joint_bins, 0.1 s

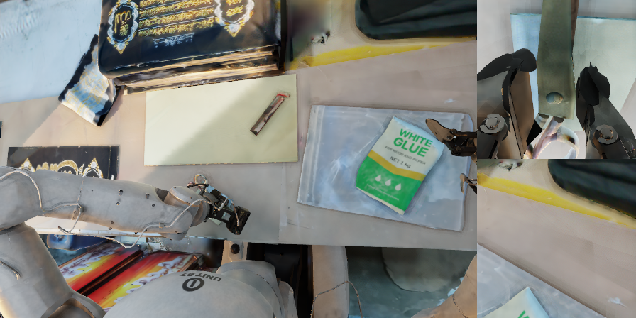R joints -88 -56 130 -107 -29 -40 55, 455 -442 237, 89 37 -27, 39 -92 2, 120. L joints -31 -72 49 -127 17 -8 -43, 226 113 39, -1 1 -100, -91 42 1, 23. Camera 300 -199 818, 8 30 -95, 3 -95 -30

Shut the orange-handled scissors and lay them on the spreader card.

128 128 128 128 128 128 128 255 128 128 128 128 128 128 128 0
